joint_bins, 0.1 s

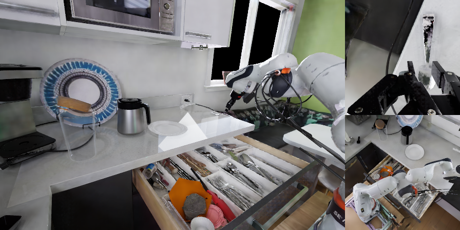R joints -26 64 -7 -47 23 134 -64, 799 -412 60, 44 -5 -90, -34 92 -22, 32. Camera -33 553 378, 82 -48 -30, -49 -87 4

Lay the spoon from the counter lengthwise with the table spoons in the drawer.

129 129 127 127 127 130 130 93
